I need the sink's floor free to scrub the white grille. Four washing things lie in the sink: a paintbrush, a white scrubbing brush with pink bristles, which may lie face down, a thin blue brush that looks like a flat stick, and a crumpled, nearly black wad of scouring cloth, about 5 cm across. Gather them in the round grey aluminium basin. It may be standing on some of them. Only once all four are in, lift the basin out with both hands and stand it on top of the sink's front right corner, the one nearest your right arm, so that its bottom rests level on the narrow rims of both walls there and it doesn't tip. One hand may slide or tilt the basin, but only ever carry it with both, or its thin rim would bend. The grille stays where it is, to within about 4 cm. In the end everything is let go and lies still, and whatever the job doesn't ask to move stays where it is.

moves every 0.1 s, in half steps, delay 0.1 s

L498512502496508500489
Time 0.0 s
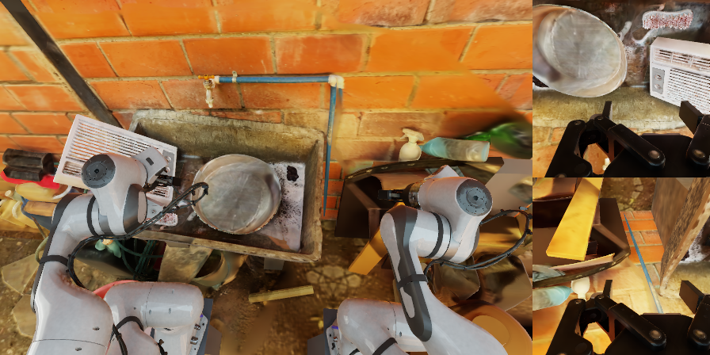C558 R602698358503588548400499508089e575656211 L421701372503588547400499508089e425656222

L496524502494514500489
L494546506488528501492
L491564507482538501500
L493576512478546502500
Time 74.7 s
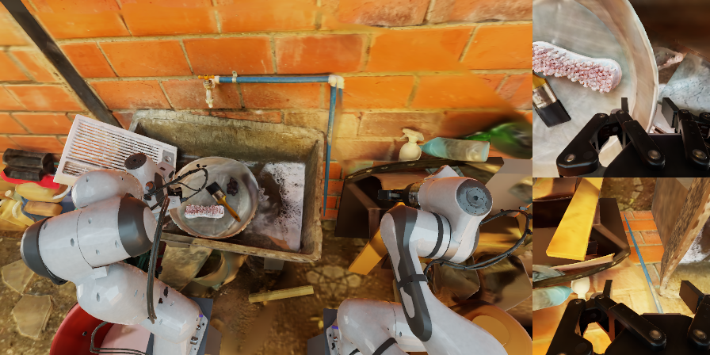C558 R602698358503588548400499508089e575656211 L407774388505600508404507472050e422630300

L493524508
L493524508
L496520506
L496518506
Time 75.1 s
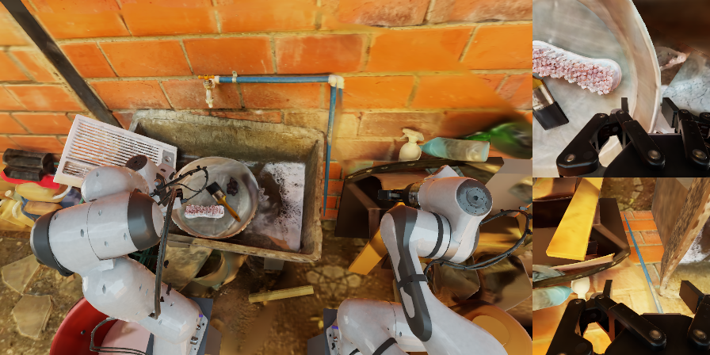C558 R602698358503588548400499508089e575656211 L407777388505600508404507472050e425631304

L496512506
L496510506
L498508504504502498460
L498508504504502498460
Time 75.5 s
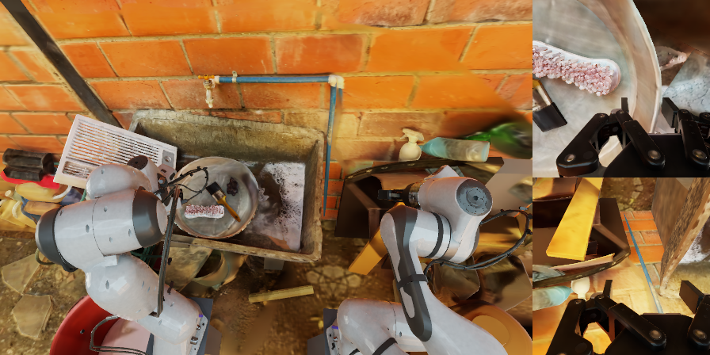C558 R602698358503588548400499508089e575656211 L407778388505600508404507472048e426631305

L498508504504504500460
L498508504504504500464
L498506502502502500475
L502502498502502500485
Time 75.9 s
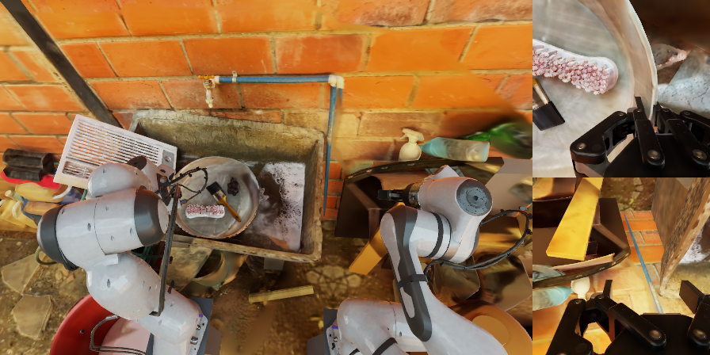C558 R602698358503588548400499508089e575656211 L406778389505599509404507474015e426632306

L502502498500500500486
L502502498500498500486
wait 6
L504494498498498502490
L504486500498498504490
L508478501495498508490
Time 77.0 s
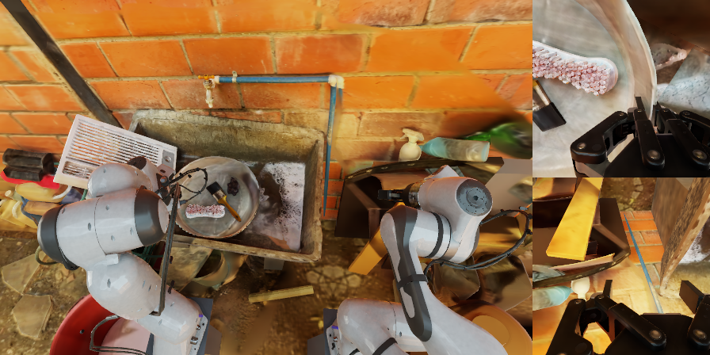C558 R602698358503588548400499508089e575656211 L406778389505599509404507475014e426631305

L510472503491496509490
L512462503489494511490
L514456503487494513490
L516448505487492515490
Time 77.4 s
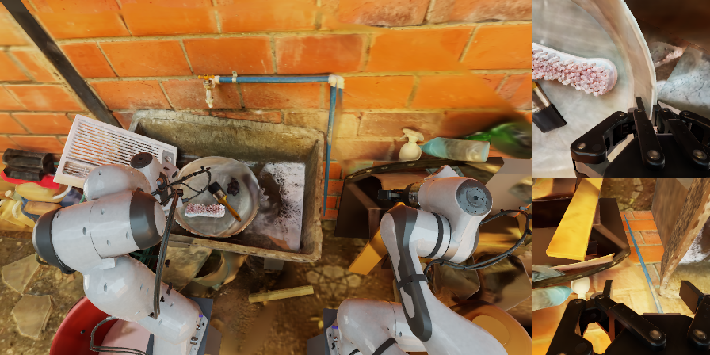C558 R602698358503588548400499508089e575656211 L407775390499600506403500476014e425631303

L516444505487492515490
L534444503487492515490
L548448500489492513490
L571458495493492510490
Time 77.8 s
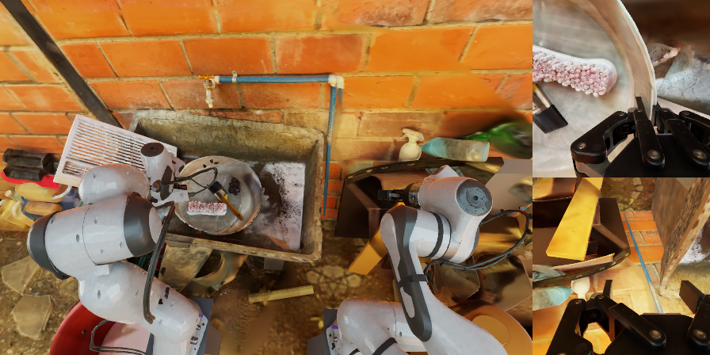C558 R602698358503588548400499508089e575656211 L411769391493600499403493476013e424630301

L585470491495494508490
L569478487498494506490
L569482483498496506490
L572484479498496506490
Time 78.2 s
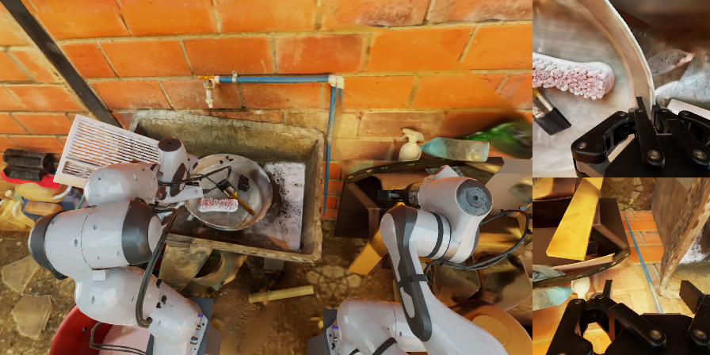C558 R602698358503588548400499508089e575656211 L424767391491600499404491474012e425630299

L560486479498496506490
L570488475498498504490
L576488472496498504490
L564488473496498504490
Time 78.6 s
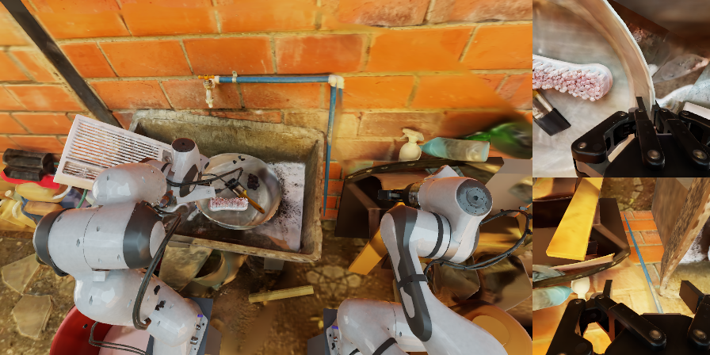C558 R602698358503588548400499508089e575656211 L433767391491600499404491473012e427630299

L573490469496498504490
L579490470
L566490471
L568502471496498498490
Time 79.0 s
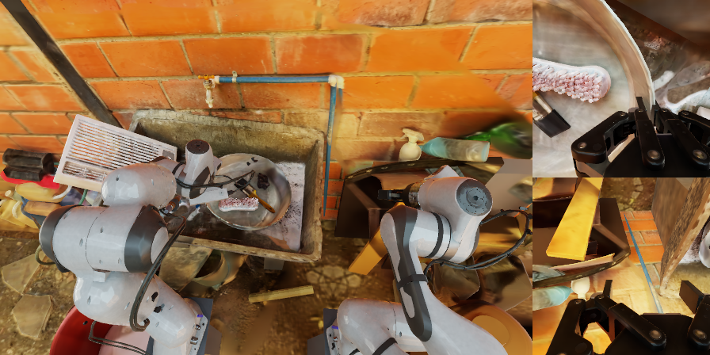C558 R602698358503588548400499508089e575656211 L445767390490600500404491473012e429630299

L566516471496498494490
L546516473496498494490
L534530479499500492490
L525540482503500488490
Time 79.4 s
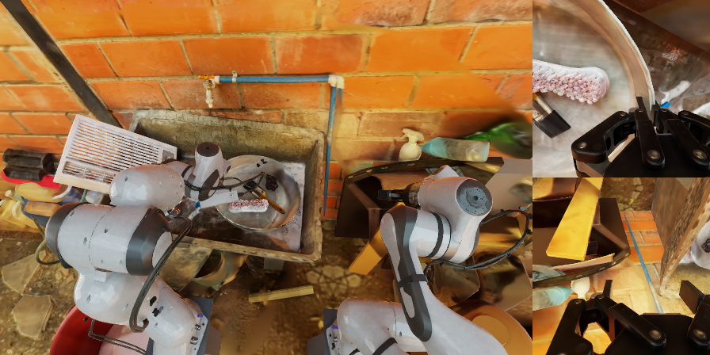C558 R602698358503588548400499508089e575656211 L453769387494600499404494472012e431630300

L515536485503502490490
L511538485503502490490
L507536488503504490490
L507534488503504490490
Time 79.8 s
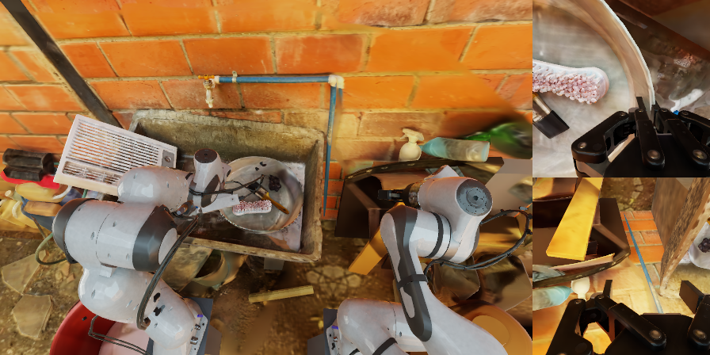C558 R602698358503588548400499508089e575656211 L455774386500600501404500471012e433631302

L503526490501504492490
L501522490500504494490
L501520492500506494490
L501520492500506494490
